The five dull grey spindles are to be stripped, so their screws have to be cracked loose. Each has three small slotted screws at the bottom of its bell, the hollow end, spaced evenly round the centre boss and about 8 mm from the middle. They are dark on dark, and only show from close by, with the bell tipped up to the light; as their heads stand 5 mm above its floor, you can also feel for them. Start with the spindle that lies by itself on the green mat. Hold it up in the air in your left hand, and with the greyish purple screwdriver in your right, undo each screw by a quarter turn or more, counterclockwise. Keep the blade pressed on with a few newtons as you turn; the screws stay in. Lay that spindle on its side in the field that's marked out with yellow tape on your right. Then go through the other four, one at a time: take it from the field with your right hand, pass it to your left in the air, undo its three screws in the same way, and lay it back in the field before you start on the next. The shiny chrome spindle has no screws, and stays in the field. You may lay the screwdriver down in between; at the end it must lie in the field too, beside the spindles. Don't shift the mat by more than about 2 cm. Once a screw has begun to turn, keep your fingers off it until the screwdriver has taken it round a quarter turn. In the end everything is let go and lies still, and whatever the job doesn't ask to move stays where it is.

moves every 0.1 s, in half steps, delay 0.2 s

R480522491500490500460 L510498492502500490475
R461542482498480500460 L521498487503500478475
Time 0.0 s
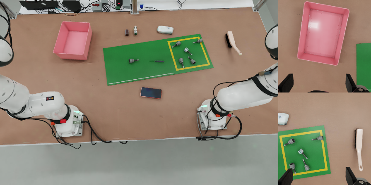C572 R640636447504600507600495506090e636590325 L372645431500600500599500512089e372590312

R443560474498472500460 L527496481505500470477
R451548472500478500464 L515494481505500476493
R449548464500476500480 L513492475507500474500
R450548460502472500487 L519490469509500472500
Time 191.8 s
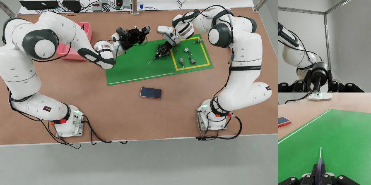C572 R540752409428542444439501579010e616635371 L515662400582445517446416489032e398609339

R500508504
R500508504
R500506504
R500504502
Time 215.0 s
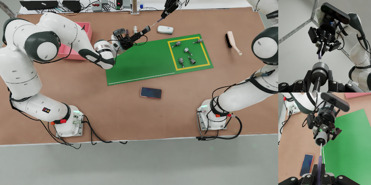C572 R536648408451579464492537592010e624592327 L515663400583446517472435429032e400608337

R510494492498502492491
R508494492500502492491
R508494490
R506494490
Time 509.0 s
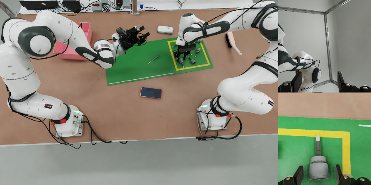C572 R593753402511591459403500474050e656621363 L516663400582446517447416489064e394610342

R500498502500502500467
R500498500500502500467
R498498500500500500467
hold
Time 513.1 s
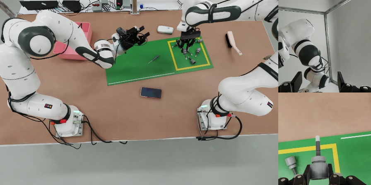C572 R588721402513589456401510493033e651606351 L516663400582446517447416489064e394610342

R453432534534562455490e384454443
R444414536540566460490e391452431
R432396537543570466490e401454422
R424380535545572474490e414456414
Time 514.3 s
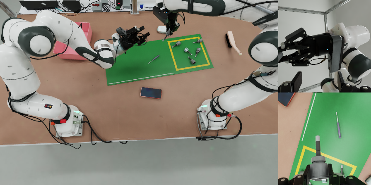C572 R551678410510599488452516587033e619593327 L516663400582446517447416489064e394610342

R455390486513540519490e514486459
R468414491509532516490e513490471
R480442495505524512490e511492480
R492468502504516508490e506496488
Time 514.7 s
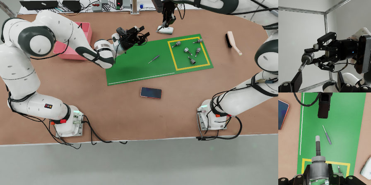C572 R542659406499600496472503596033e620590319 L516663400582446517447416489064e394610342

R498484504502510504490
R502490506502508504490
R500492506502506504490
R500492506502506504490
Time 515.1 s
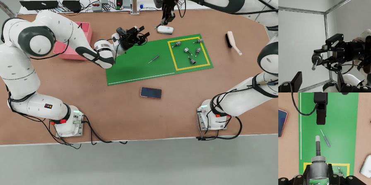C572 R540654405496600498478501597033e621589317 L516663400582446517447416489064e394610342

R500492506502506502490
R500492504
R498492504
R498494502
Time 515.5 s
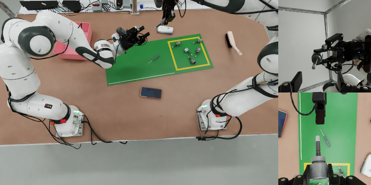C572 R540654406496600498479501598033e621589317 L516663400582446517447416489064e394610342

R498496502
hold
hold
hold
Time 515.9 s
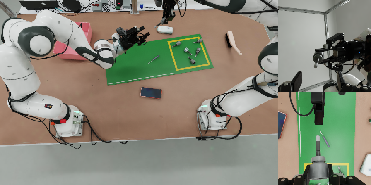C572 R540653406495600499480500598033e621589317 L516663400582446517447416489064e394610342

R480512495
R458520492
R460522492
R452528492
R452530496
R452528500
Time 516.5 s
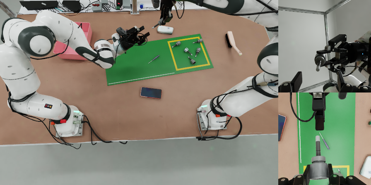C572 R536654404495600499481500598033e620589317 L516663400582446517447416489064e394610342

R464522504
R468518507
R472514507
R472512507
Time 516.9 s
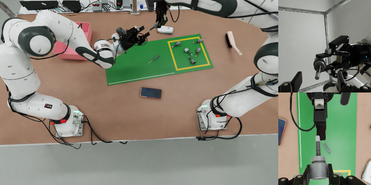C572 R531657403495600499481500598033e618590318 L516663400582446517447416489064e394610342

R472512505
R472514505
R472514507
R472514507
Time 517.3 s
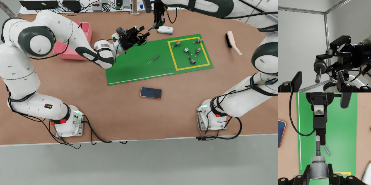C572 R528658402494600499481500598033e617591319 L516663400582446517447416489064e394610342

R478512507
R484510509
R490508510
R492506510
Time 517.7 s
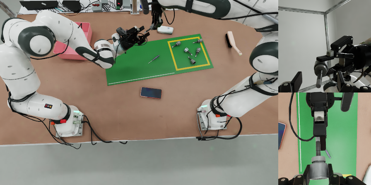C572 R525660402494600499481500598033e615591320 L516663400582446517447416489064e394610342

R492506510
R494506510
R496506508
R500504508
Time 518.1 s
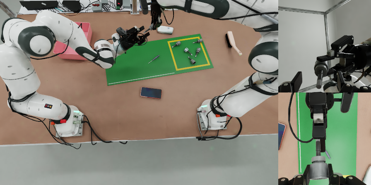C572 R524660402494600499481500598033e615592321 L516663400582446517447416489064e394610342

R506500506
R508498504
R510496502
R508496498
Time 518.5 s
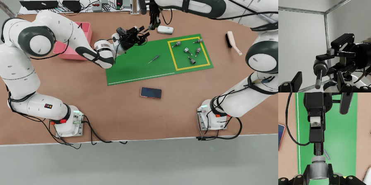C572 R523661403494600499481500598033e613593322 L516663400582446517447416489064e394610342

R506498496
R504498496
R504500496
R504498496
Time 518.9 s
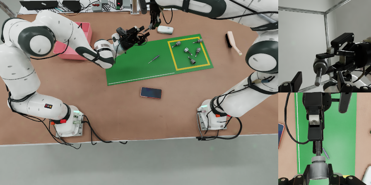C572 R523661403495600499480500598033e614593322 L516663400582446517447416489064e394610342

R504498498
R502498498
hold
hold
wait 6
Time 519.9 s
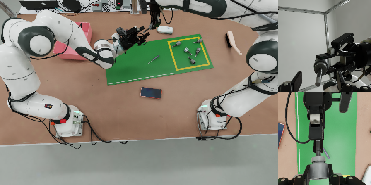C572 R524660403495600499480500598033e614592322 L516663400582446517447416489064e394610342

R494512492
R489522486
R489522486
R480524489
R476522495
R472522497
R476520501
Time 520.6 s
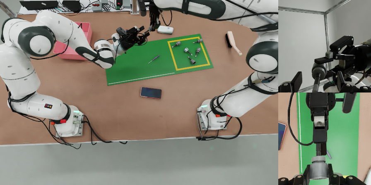C572 R523662401496600498481501598033e613592321 L516663400582446517447416489064e394610342

R474522503
R472522505
R470524505
R468524503
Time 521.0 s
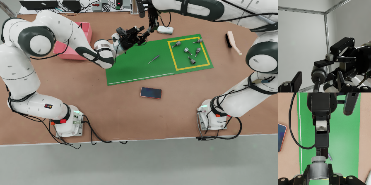C572 R521663400496600498481501598033e613593322 L516663400582446517447416489064e394610342

R472520505
R476516505
R480512507
R482510509
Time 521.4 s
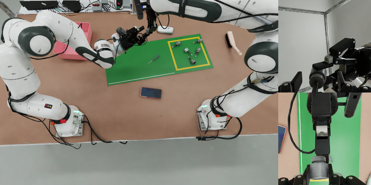C572 R519665399496600498481501598033e612593322 L516663400582446517447416489064e394610342

R482510509
R482510509
R486510507
R490508506
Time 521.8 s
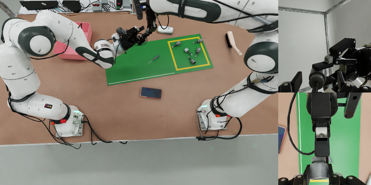C572 R519665399496600498481501598033e612593322 L516663400582446517447416489064e394610342

R494502506
R498498504
R500494504
R500494502
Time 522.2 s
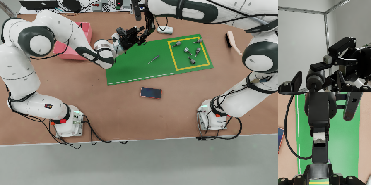C572 R517667400495600499480500598033e611594323 L516663400582446517447416489064e394610342

hold
hold
R502502498
R502502498
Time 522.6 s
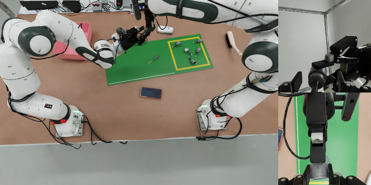C572 R517666401495600500481499598033e611594323 L516663400582446517447416489064e394610342

R504502498
R502500498
hold
hold
L500500500500500500460
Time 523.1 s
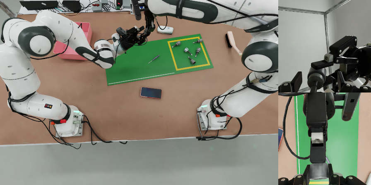C572 R517666400495600499481500598033e611594323 L516663400582446517447416489064e394610342

L500500500500500500460
L500500500500500500460
L500500500500500500460
R502504498 L498494500500500498468
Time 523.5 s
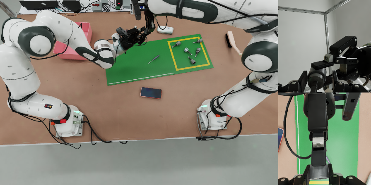C572 R517666400495600499481500598033e611594323 L516663400582446517447416489039e394610342

R502504498 L498496500500500498468
R502504498 L498496500500500498468
R502504498 L498496500
R502504498 L498496500
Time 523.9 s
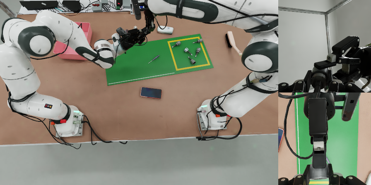C572 R517666400495600499480500598033e611594323 L516663400583446517447416490032e394610342

R502504498 L498496500
R502504498 L498496500
R502504498 L498496500
R502504498 L498496500
R502504498 L498496500
R502504498 L498496500
R502504498 L498496500
R502504498 L498496500
R502504498 L498496500
R502504498 L498496500
R502504498498500500527 L500496500
R502504500498500500527 L500496500
R504504500498500500527 L500496500
R500502500500500502519 L502504502
R498496502502500504505 L504514504500500506490
